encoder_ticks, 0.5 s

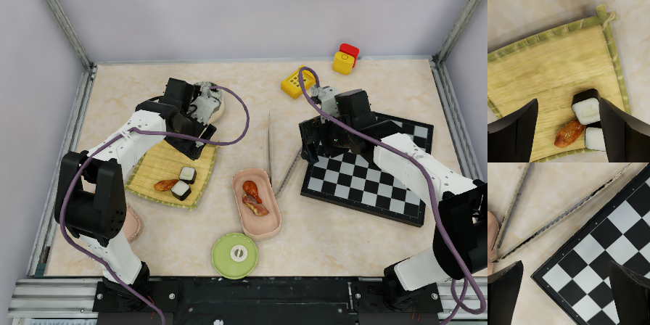R joints 21 86 60 -23 -9 -2, 344 -145 126, 54 39 -75, 47 -88 -11, 86. L joints -17 101 74 -39 4 21, 369 196 88, 37 -18 -91, -61 -79 -9, 63. Camera -160 15 960, 48 3 -88, 1 -100 -4
2289,3023,2729,1785,1947,2028,86,1852,3193,2886,1607,2090,2284,63

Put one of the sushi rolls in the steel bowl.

2289,3023,2729,1785,1947,2028,86,1846,3107,2739,1671,2029,2001,63
